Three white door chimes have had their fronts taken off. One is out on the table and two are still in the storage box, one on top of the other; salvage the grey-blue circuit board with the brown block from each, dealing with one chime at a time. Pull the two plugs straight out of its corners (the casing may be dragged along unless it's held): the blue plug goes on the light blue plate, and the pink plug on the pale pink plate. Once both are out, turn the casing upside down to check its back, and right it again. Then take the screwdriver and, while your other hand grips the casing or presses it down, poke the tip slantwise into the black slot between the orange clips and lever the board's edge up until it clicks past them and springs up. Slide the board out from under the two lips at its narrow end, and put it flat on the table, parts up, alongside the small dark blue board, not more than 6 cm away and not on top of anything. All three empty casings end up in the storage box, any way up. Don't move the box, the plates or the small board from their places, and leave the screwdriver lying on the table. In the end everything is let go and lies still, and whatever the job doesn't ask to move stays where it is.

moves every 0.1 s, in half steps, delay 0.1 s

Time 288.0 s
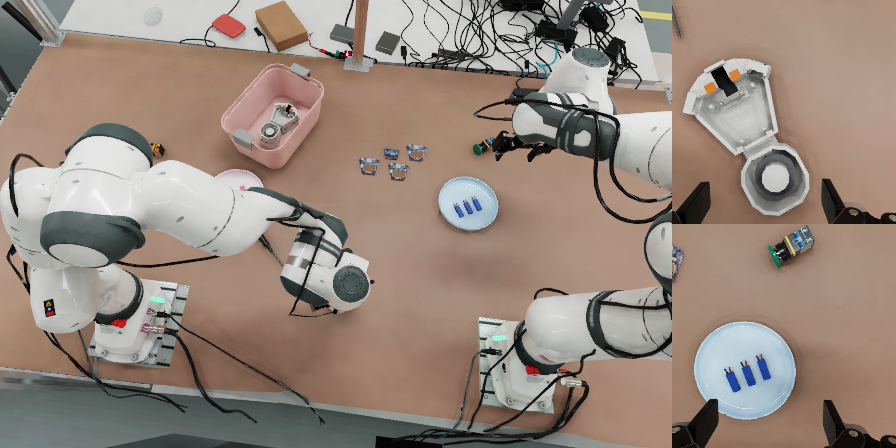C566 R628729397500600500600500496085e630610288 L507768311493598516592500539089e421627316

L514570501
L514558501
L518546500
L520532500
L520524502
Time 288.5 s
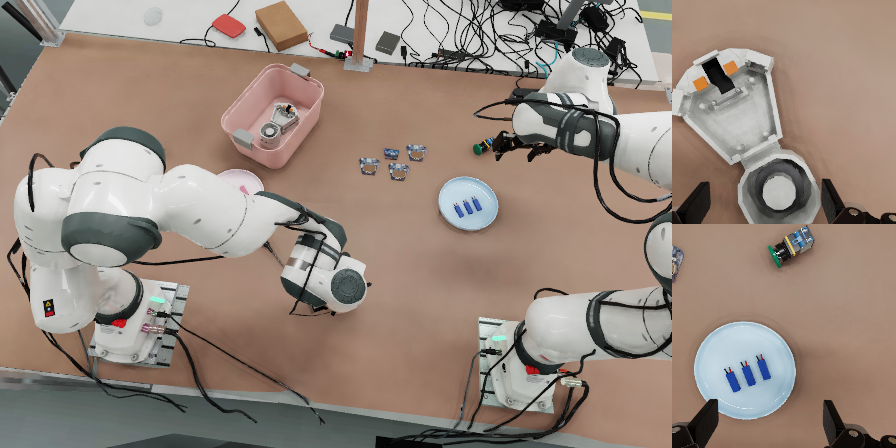C566 R628729397500600500600500496085e630610288 L506776311493599515592500539089e424630317

L522520502
L522520504
L522520504
L522520504
L520520502
L516518498
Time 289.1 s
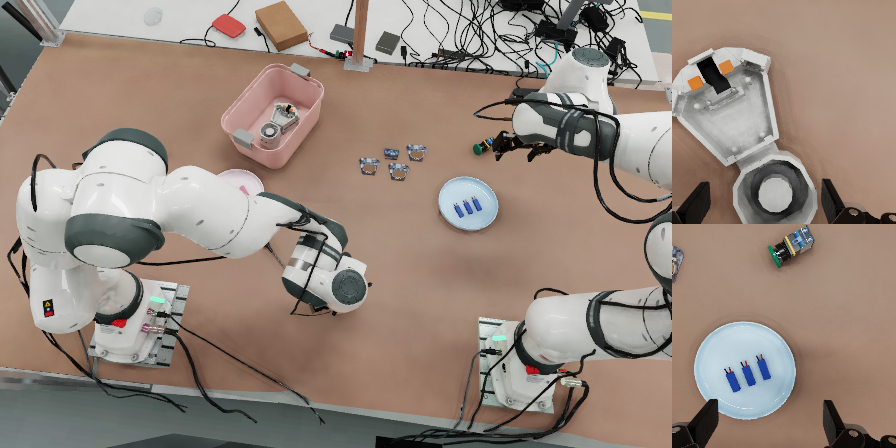C566 R628729397500600500600500496085e630610288 L507777311493599516592500539089e425631317

L510512499500498502460
L504506500500498502460
L500498502500498500460
L496494502500500500460
L494492503500500502460
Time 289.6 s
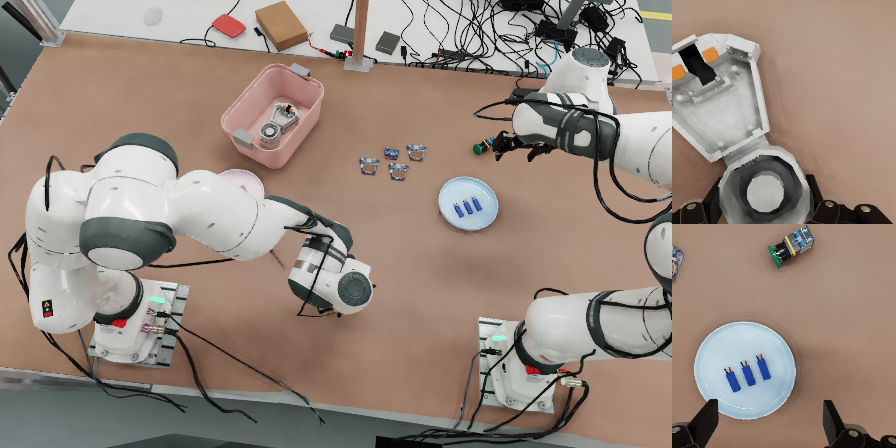C566 R628729397500600500600500496085e630610288 L510780311493599516592500540066e428634317

L494492501500500502460
L494492501500500502460
L494492501
L494492501
L494492501
L496492500
L496492498
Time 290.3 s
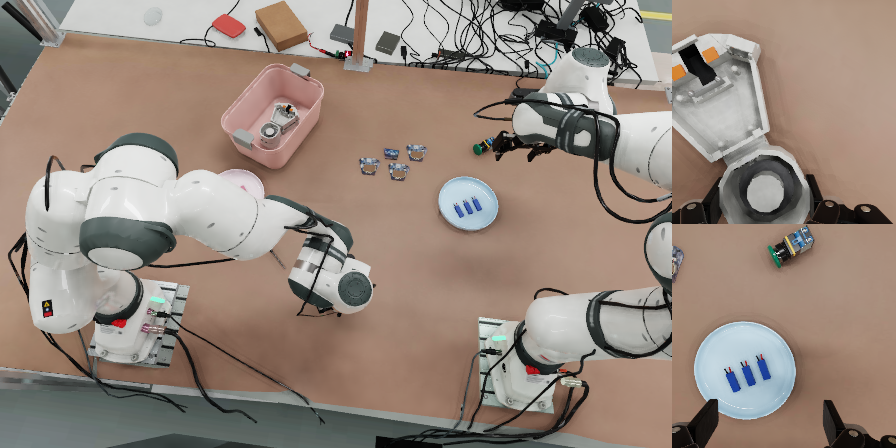C566 R628729397500600500600500496085e630610288 L509780311493598516591500540066e428634317

L498492498
L498482498
L498474498
L495448513498504500490
L494426525498506500490
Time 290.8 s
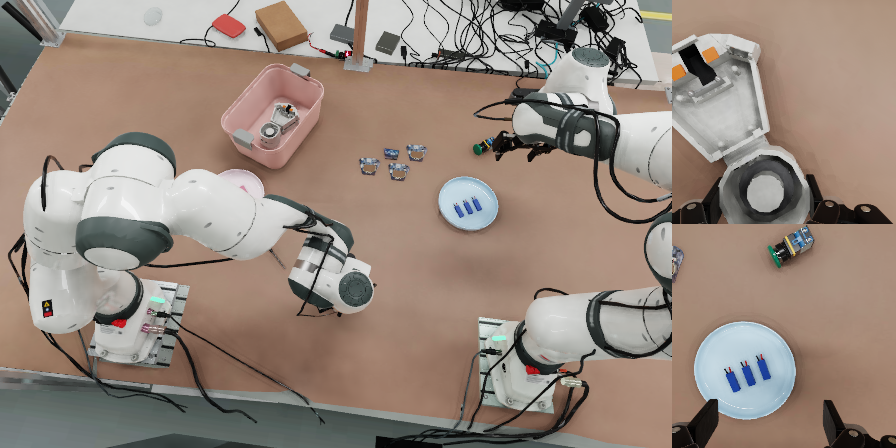C566 R628729397500600500600500496085e630610288 L510777312492598517592500540066e426632317

L491396553496514500490
L485376576496520500490
L478368603498528500490
L469368617498532500490
L462380630498536500490
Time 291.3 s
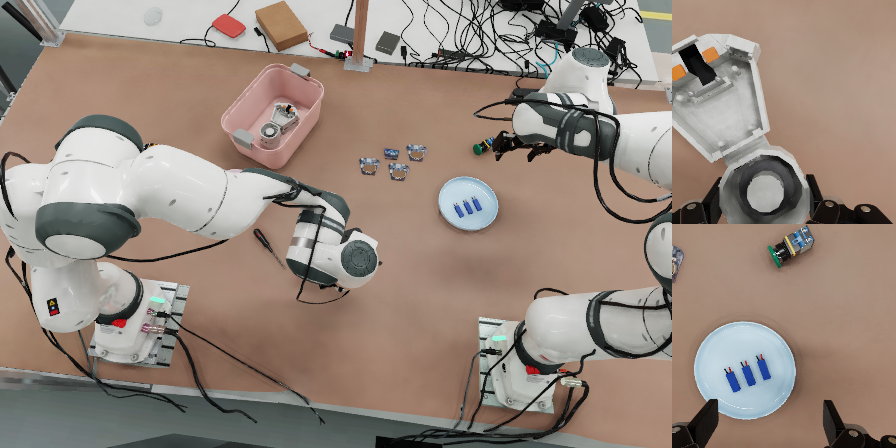C566 R628729397500600500600500496085e630610288 L511757324494598517595500531066e416624318

L460394634496540500490
L455418643496544498490
L454438649496546498490
L448462656498548498490
L449478662498550498490
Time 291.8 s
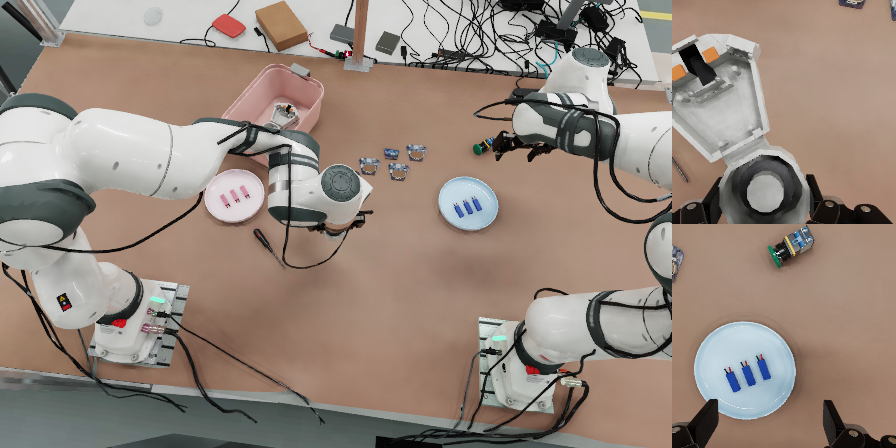C566 R628729397500600500600500496085e630610288 L505738353497598518600502505066e402617320

L449494664498550496490
L447502664498552496490
L443506664497552494490
L439506662497552494490
L435508661499552494490
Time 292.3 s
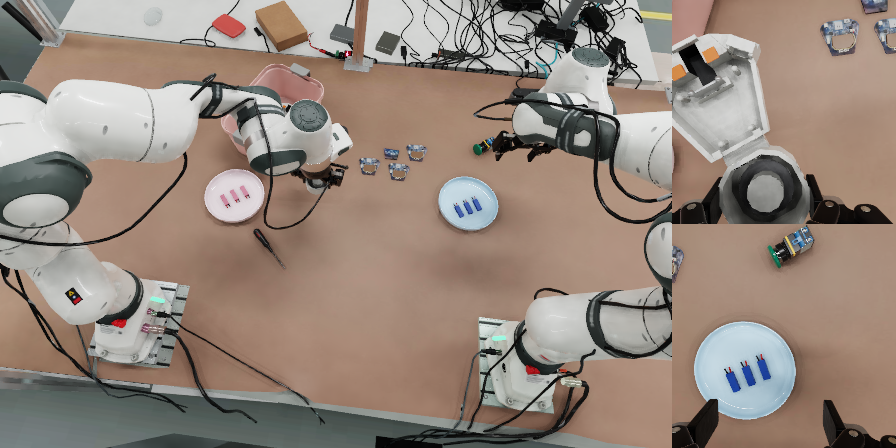C566 R628729397500600500600500496085e630610288 L493735385502599517596503473066e396615326

L431510661499552494490
L429510659499552494490
L429512659500552496490
L429510663500550496490
L429508665499550494490
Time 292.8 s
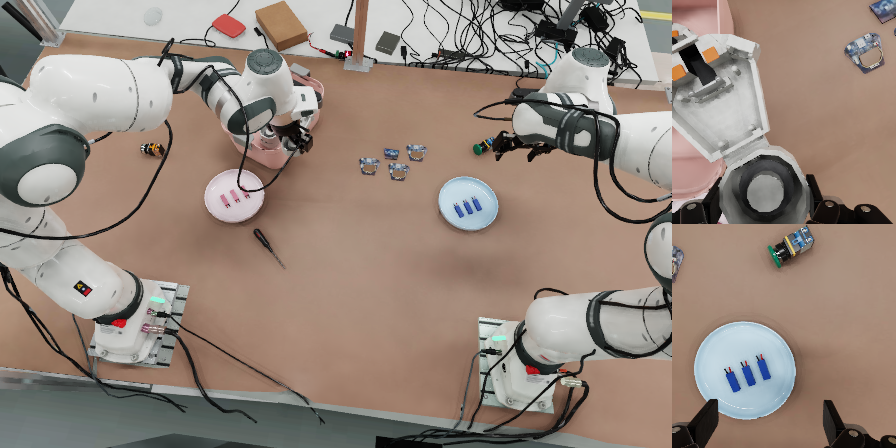C566 R628729397500600500600500496085e630610288 L475733414507599514582502443066e392616332

L429514663499550494490
L423520660500548496490
L431542641498542496490
L443562624498536496490
L468592591498526496490
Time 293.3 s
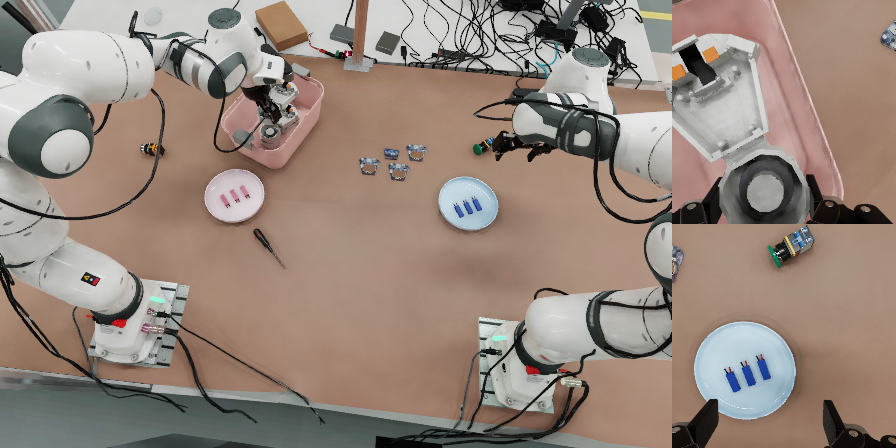C566 R628729397500600500600500496085e630610288 L457734440512599511562502421066e389619342

L486616568498518496490
L506622546500510496490
L513620535501506494490
L515600531504504496490
L511580529504504496490
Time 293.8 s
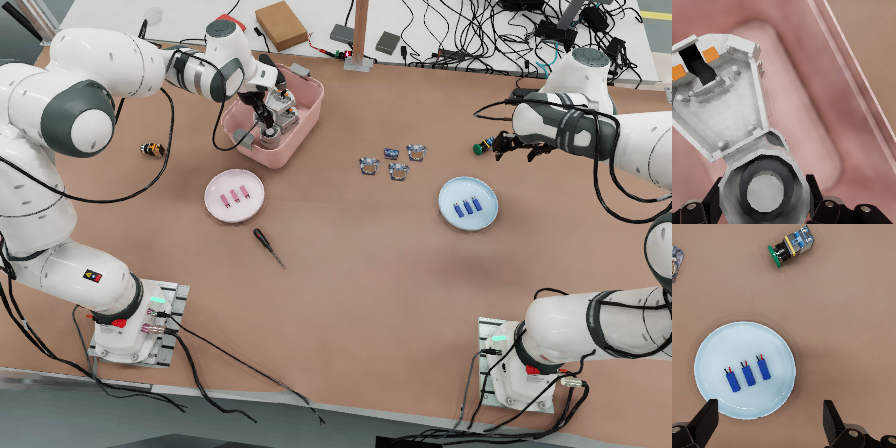C566 R628729397500600500600500496085e630610288 L452751447513599508554500416066e390626354

L509560529504504498490
L509546529506502497490
L507538529506502497490
L507536529506502497490
L505532528506502497490
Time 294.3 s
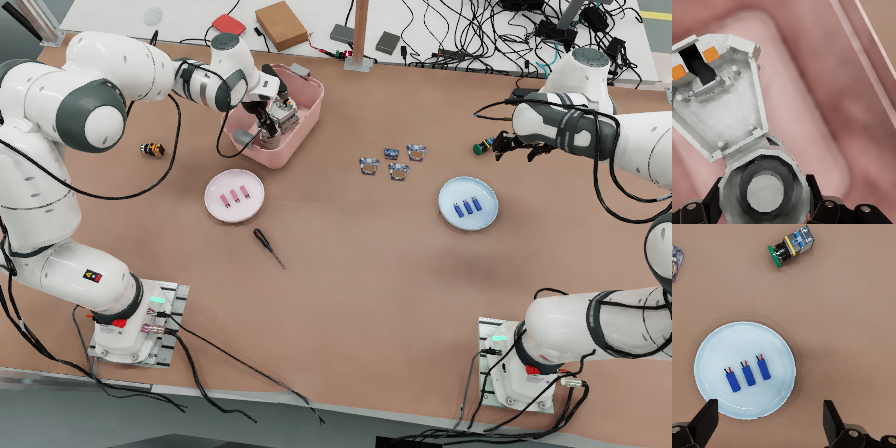C566 R628729397500600500600500496085e630610288 L453760447513599507554499416066e392630358

L505530528506502497490
L505526528506502499490
L504522526
L502520526
L505520528506502499490
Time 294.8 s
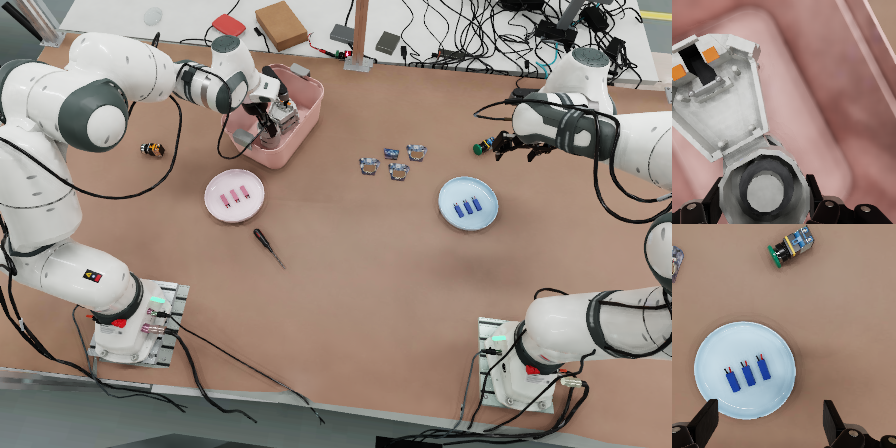C566 R628729397500600500600500496085e630610288 L453761447514599507554499416066e392631359

L502520526506502499490
L502520524
L502516518
L501510510
L500502504
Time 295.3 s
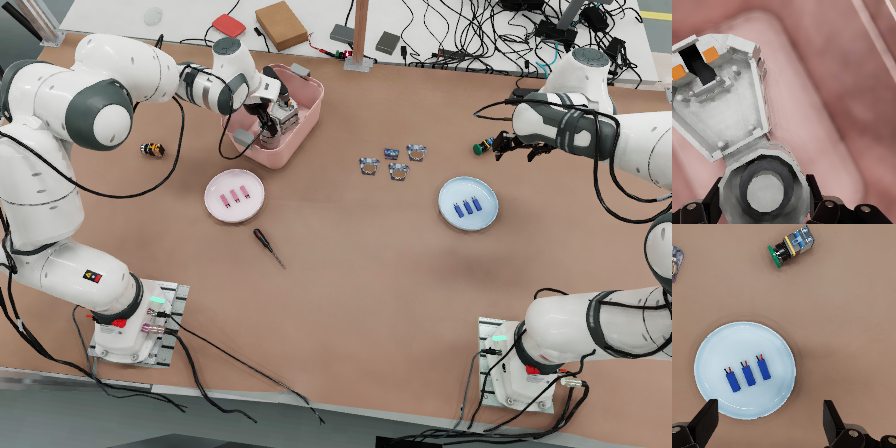C566 R628729397500600500600500496085e630610288 L454764450514599509554500416066e393633361

L500496500
L498492498
L498494496
L496494496
L495496494
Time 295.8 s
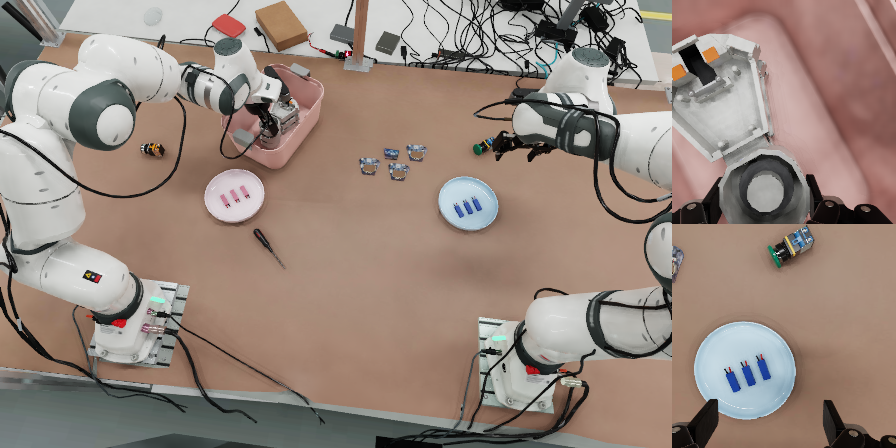C566 R628729397500600500600500496085e630610288 L454764451514598510553501415066e393633361

L495496494
L495496494
L495496494
L495496494
L495496494
L495496494
L497496494
L495496494
L495498492
L495500492
L497500494
hold
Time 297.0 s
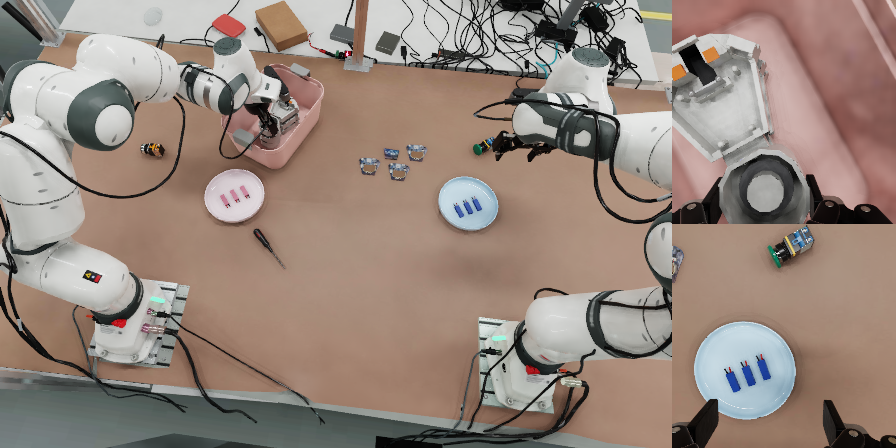C566 R628729397500600500600500496085e630610288 L454764450514599510553501415066e393633361

hold
hold
hold
L500500502498500500516
L500500502498500500516
L500500502500500498516
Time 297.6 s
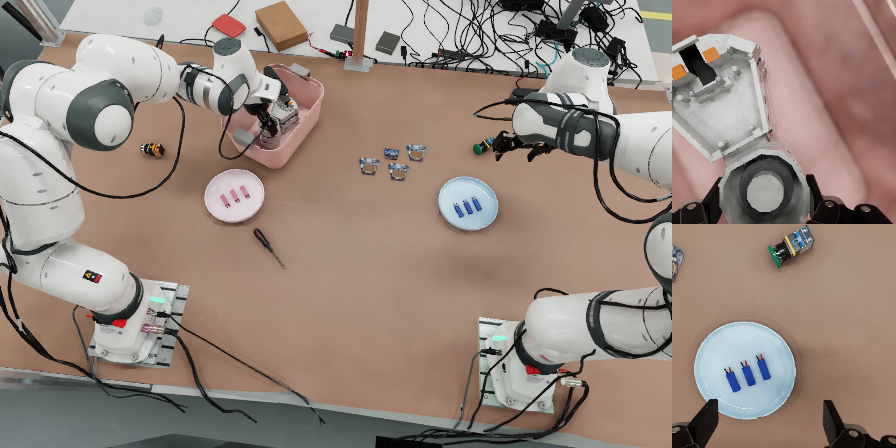C566 R628729397500600500600500496085e630610288 L453764450514599509553501415069e393633361

L502500504500500498510
hold
L504504500
L506504499
L506504499
L506504499
L504504500
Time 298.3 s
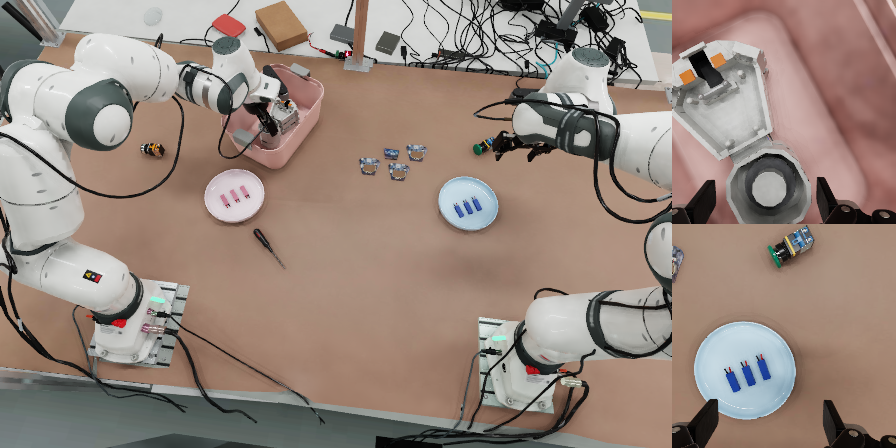C566 R628729397500600500600500496085e630610288 L453763450514599510553501415082e393633361

L502504502
L502504502
L502504502
L502492500
L504480500
L502448500
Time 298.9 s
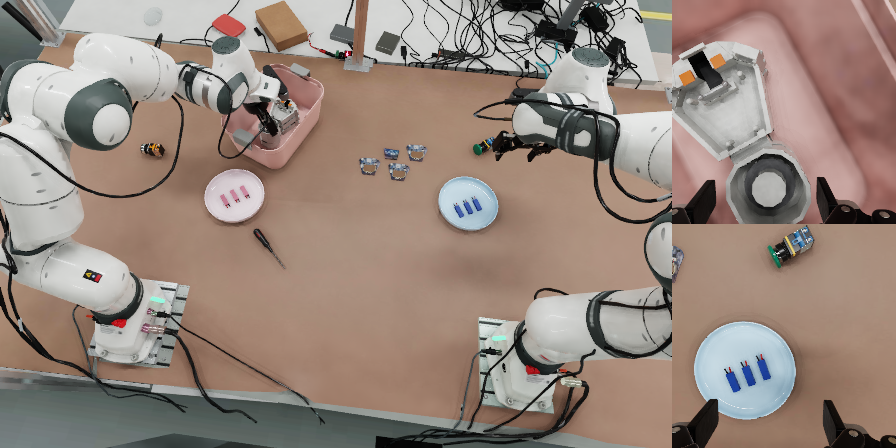C566 R628729397500600500600500496085e630610288 L453763450514599509553500415082e392632360

L502416500
L498374500
L496344496
L482338482
L471342467
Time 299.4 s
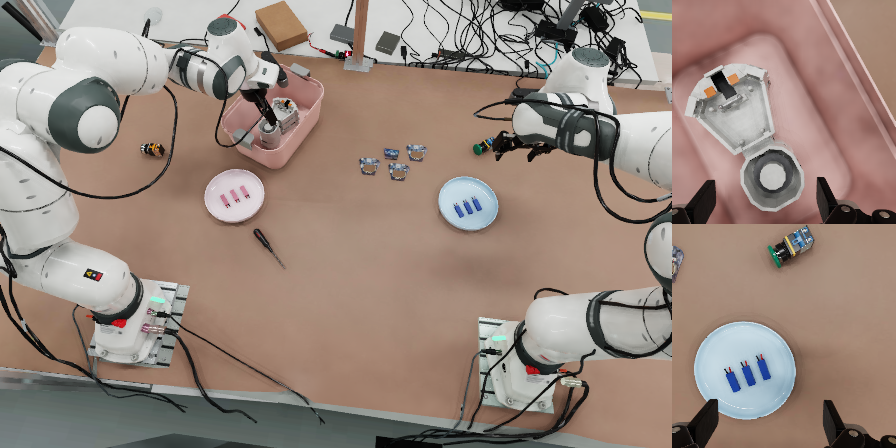C566 R628729397500600500600500496085e630610288 L454748451514599509553500415082e390627355

L450368442
L430394422
L410424398
L394442381
L385450372
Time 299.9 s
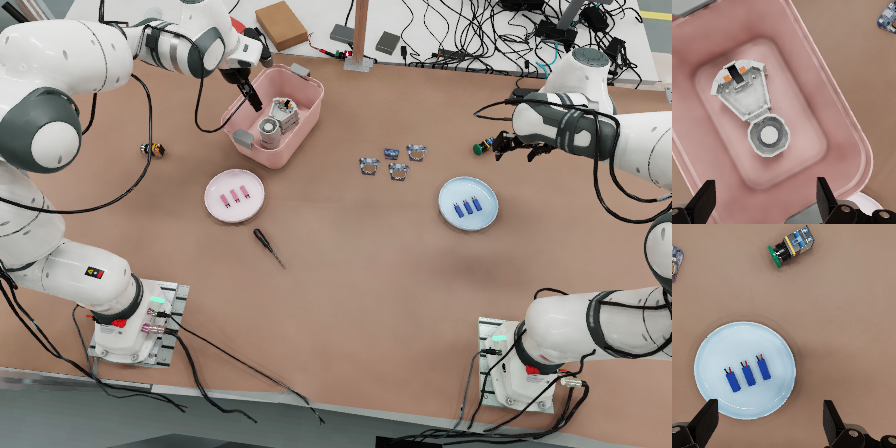C566 R628729397500600500600500496085e630610288 L447727445515598509552499415082e384617341

L381452369
L390454378
L399456389
L421464413
L441472433
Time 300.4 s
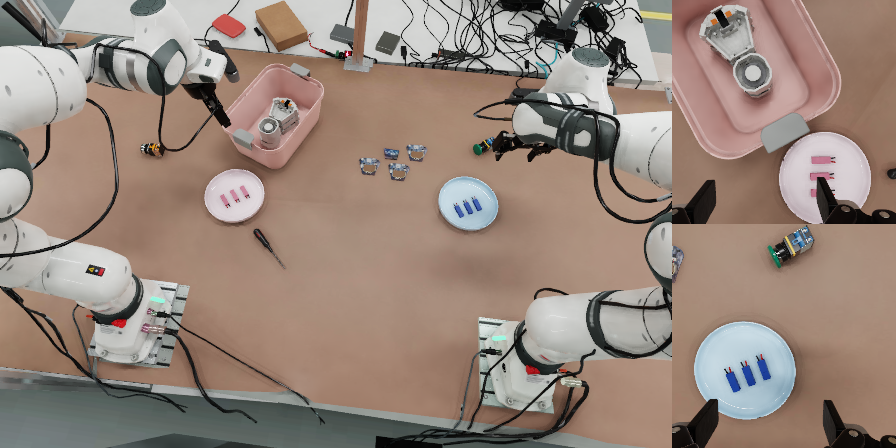C566 R628729397500600500600500496085e630610288 L427719424514599508552499415082e377610316

L466480457
L481488474
L491492485
L495494490
L495492492
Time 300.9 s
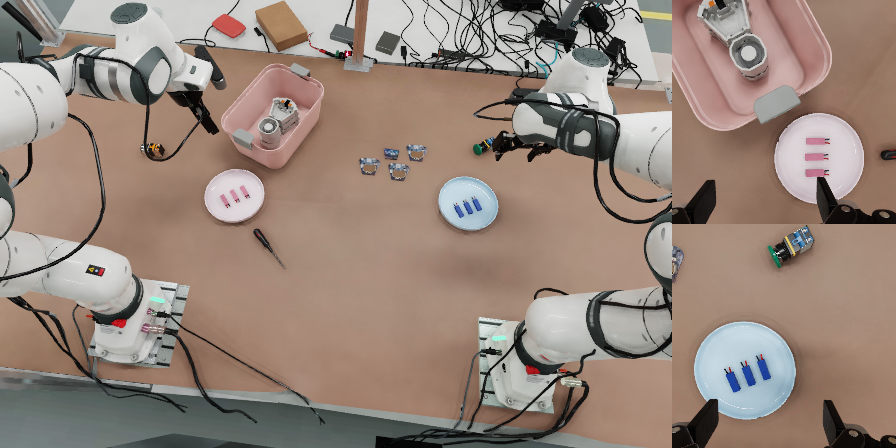C566 R628729397500600500600500496085e630610288 L422717418513599509552500415082e374609307

L495492494
L495492494
L497492494
L501494494
L501496494
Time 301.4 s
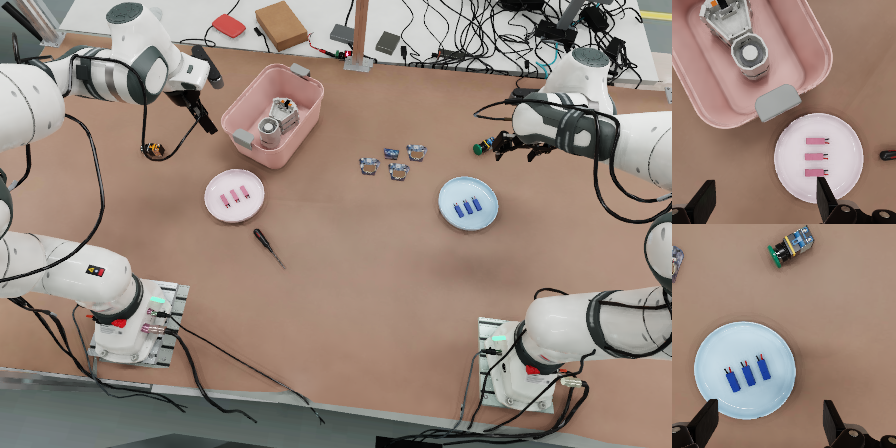C566 R628729397500600500600500496085e630610288 L421716417514599509553500415082e374609306

L502498496
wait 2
L500502504
L500502504
L500502504
L502502504
L502502504
L502502504
L502502504
L502502504
L502502504
L502502504
L502502504
L502502504
L502502504
L502502504
L502502504
L502502504
L502502504
L502500504
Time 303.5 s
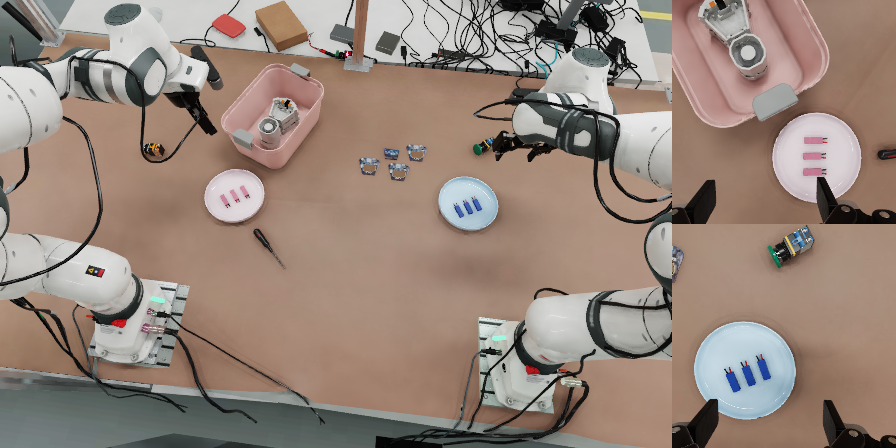C566 R628729397500600500600500496085e630610288 L421716416515598509553500415082e373609304

L502500504
L502498504
L502498504
hold
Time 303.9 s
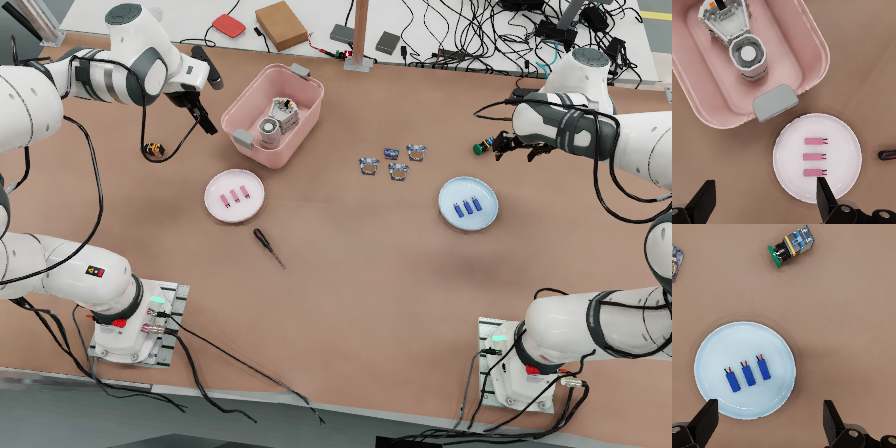C566 R628729397500600500600500496085e630610288 L422716417515598509553500415082e373609305

done
